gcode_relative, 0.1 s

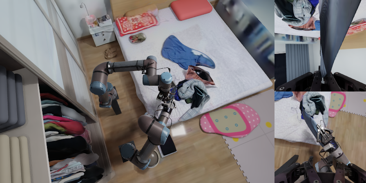R -426 40 798, -5 12 -99, -15 98 12, 58. L -566 24 601, -73 -68 -7, 68 -73 9, 5. Camera -74 370 1977, -13 -36 -93, -94 34 0

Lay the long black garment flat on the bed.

T1 G91 G1 X29.3 Y18.9 Z4.8 A5.4 B-1.9 C4.9 S51.0
T2 G91 G1 X-4.1 Y27.0 Z6.8 A0.5 B0.1 C-1.9 S0.0
